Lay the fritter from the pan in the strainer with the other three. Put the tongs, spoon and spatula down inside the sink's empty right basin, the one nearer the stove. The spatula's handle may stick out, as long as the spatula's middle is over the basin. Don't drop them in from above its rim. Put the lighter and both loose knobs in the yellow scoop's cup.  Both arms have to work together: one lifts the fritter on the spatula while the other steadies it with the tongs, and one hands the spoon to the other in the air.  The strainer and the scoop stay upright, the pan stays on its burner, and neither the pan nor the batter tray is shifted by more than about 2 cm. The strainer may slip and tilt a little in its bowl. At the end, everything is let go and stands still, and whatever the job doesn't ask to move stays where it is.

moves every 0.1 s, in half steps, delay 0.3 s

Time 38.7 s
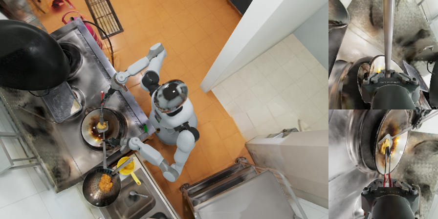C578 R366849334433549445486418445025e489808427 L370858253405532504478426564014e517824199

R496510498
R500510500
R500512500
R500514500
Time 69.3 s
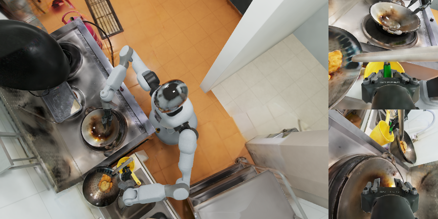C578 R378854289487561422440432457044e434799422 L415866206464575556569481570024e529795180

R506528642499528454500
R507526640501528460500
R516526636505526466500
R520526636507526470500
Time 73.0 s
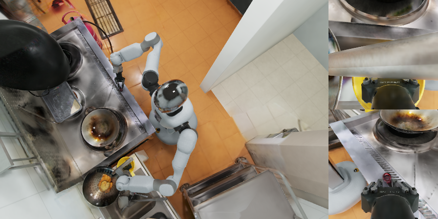C578 R396874372494579439400495504027e483787436 L415893210486591539579487560032e512794183

R489460360503470554490 L501404485526480516500
R491462359501470553490 L505406487524482515500
R498466360502470556490 L523410478519486510540
R506470361502468556490 L539412466514490508540
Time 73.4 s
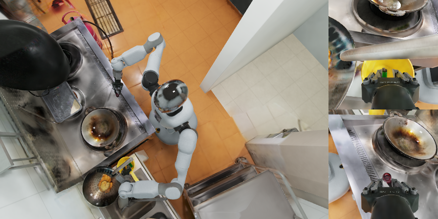C578 R392863350476577440409461487027e487788436 L415876206472582550572484567032e522792180

R519476363500466555490 L553422456505496503540
R525480368500464555490 L559426454502500501540
R535488376501464553490 L545446467500500500529
R537492379501464553490 L532464474499500502516
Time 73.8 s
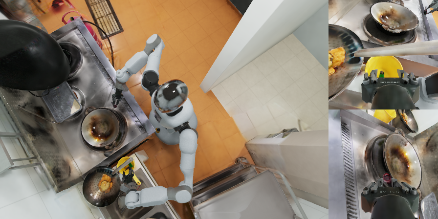C578 R391857324459565435438429468027e482792435 L422858199464575555568481571073e535787177

R543498385499464552490 L514482494500502500505
R546502389501462553490 L504494497e502482496
R549510395502462551490 Le497482496
R548508397502462551490
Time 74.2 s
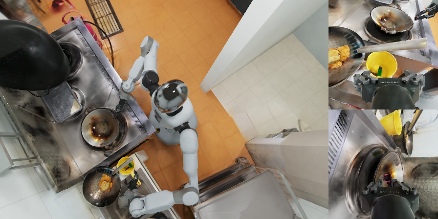C578 R398855300454547425482412456027e470797433 L430850193463575555568481571101e542782176

R545510399502462551490
R540510399502462551490
R537514402504460548490
R535514401506458548490
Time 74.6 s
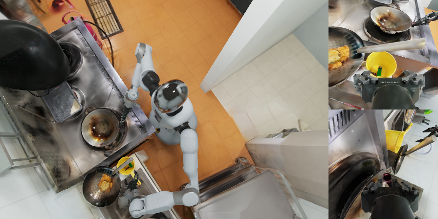C578 R408856280461532414530416455027e459808427 L429850194464575555568481570101e542780176

R525512402509458548490 Le499484497
R522514403510456544490 Le499482497
R515512404512454545490
R512514406513452543490
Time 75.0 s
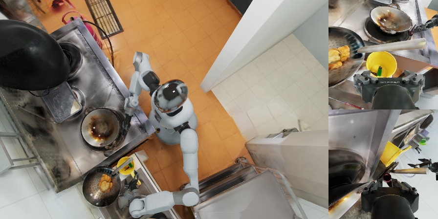C578 R417860261479526406569436467027e450821416 L429850194464575556568480570101e542780176

R505512410517452541490
R498514410520452538490
R494512410523452537490
R490514413526452536490
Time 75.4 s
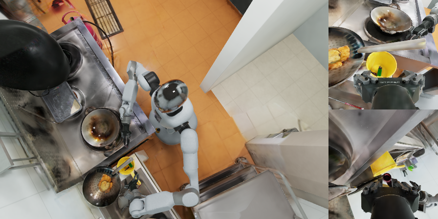C578 R421864243505534406593464491027e435828399 L429850194464575555568481570101e542779175

R489514415527450535490 Le499482497
R486514416527450535490e386432348 Le499482497
R483514418527452535490e397412345
R482518423527454535490
